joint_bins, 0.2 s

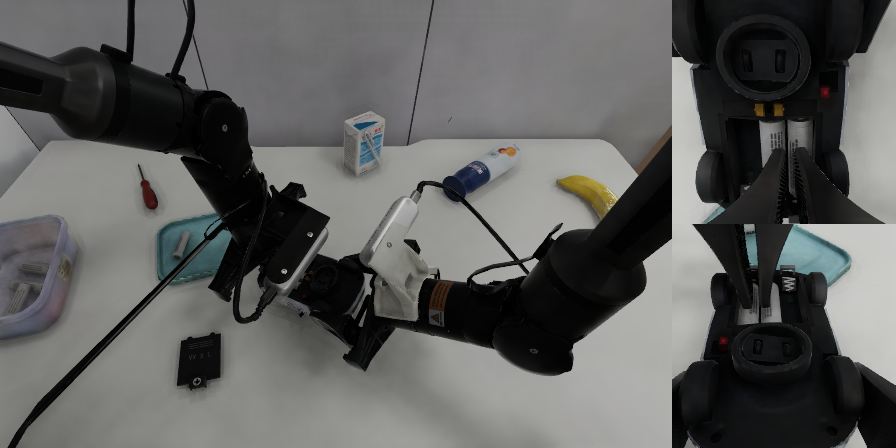R joints 39 113 -22 -17 -59 -8, 244 -25 68, 46 74 -49, 87 -48 8, 80. L joints -37 110 -67 -13 43 90, 272 46 72, -1 -22 -97, -87 47 -10, 5. Camera 3 -15 465, 66 -2 -75, -2 -100 1

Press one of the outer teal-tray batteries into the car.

129 127 128 129 129 127 98 126 123 119 133 142 114 10
